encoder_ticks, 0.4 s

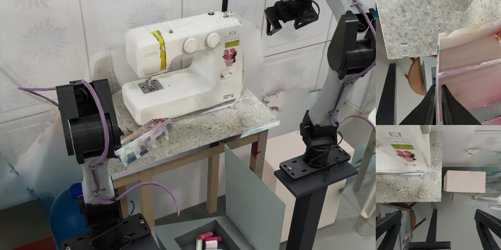R joints -14 74 90 -79 -6 -12, 272 -346 315, 47 0 -89, -1 -100 0, 90. L joints -9 71 38 -43 24 -17, 214 196 95, 16 -44 -88, 5 -89 45, 7. Camera -711 441 903, 71 -35 -61, -44 -90 0
1892,2888,3071,1149,1977,1917,90,1944,2854,2478,1563,2327,1856,7

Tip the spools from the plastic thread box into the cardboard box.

1892,2888,3071,1149,1977,1917,90,2021,2903,2407,1983,2186,2052,0
